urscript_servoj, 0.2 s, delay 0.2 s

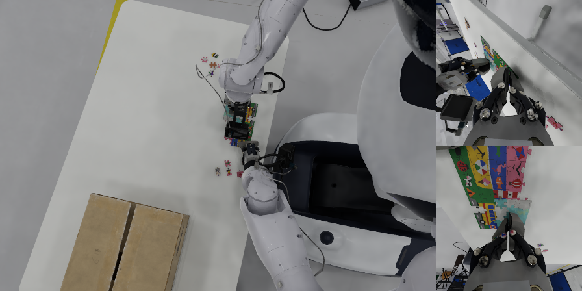R joints -17 -56 -4 -88 -49 -23 62, 311 -152 12, -2 -2 -100, 100 -1 -2, 0. L joints 46 -58 -13 -85 162 -11 11, 260 -45 11, 19 -75 -64, -15 62 -77, 0. Camera 310 204 968, 4 -23 -97, -99 -16 0
servoj([-0.2999, -0.9779, -0.0643, -1.5390, -0.8518, -0.4032, 1.0862]) # right
rq_move(255) # right
servoj([0.7958, -1.0193, -0.2234, -1.4833, 2.8224, -0.1993, 0.1956]) # left
rq_move(255) # left

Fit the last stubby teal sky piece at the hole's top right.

servoj([-0.3046, -0.9305, -0.0698, -1.6046, -0.8559, -0.3828, 1.0913]) # right
servoj([0.7991, -1.0166, -0.2214, -1.4796, 2.8218, -0.2070, 0.1938]) # left
